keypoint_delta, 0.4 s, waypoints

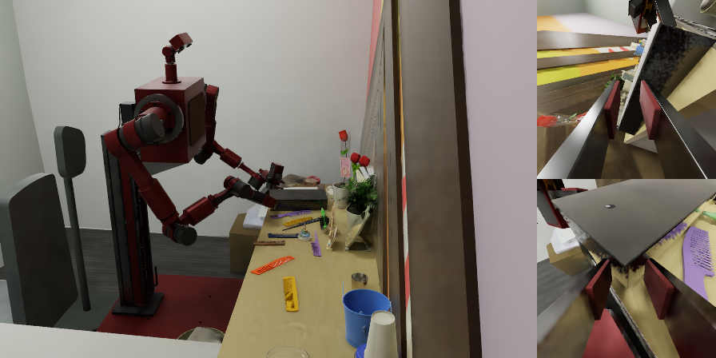R 10 851 2001, 56 57 60, 73 0 -69, 33. L 58 823 2173, 29 -12 -95, -24 95 -19, 20. Camera 882, 0 34 94, 100 0 0

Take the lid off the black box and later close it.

R500500500503500497497500503 L516493483449526496431531481
